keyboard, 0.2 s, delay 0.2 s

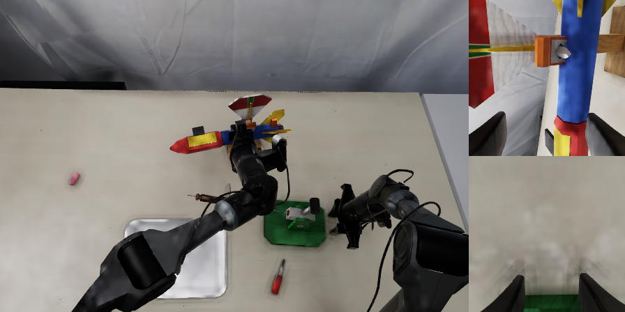R 307 906 302, -24 97 1, -5 0 -100, 40. L 40 745 456, -19 48 85, 12 88 -47, 58. Camera 926, 4 88 48, 100 -4 0

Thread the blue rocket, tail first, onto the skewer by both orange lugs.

R> a10 f2 w1 L> x1
